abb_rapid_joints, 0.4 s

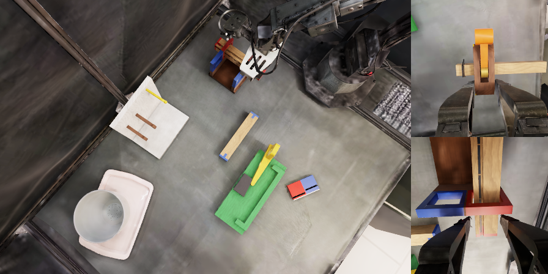R joints -48 -13 44 1 56 40, 187 -302 79, 1 1 -100, 3 -100 -1, 36. L joints -31 4 16 3 67 -25, -180 153 126, 1 -6 -100, -99 15 -1, 24. Camera 97 35 766, 12 -14 -98, -77 -64 0
T_ROB_R: MoveAbsJ [-48.0,-12.5,44.3,0.6,56.5,40.0], vmax, fine, tool0;
T_ROB_R: g_MoveTo 35.7;
T_ROB_L: MoveAbsJ [-30.9,3.8,16.2,2.8,67.4,-25.4], vmax, fine, tool0;
T_ROB_L: g_MoveTo 23.7;

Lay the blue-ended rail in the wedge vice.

T_ROB_R: MoveAbsJ [-45.7,-16.9,38.0,0.1,67.0,34.6], vmax, fine, tool0;
T_ROB_R: g_MoveTo 51.5;
T_ROB_L: g_MoveTo 0.0;
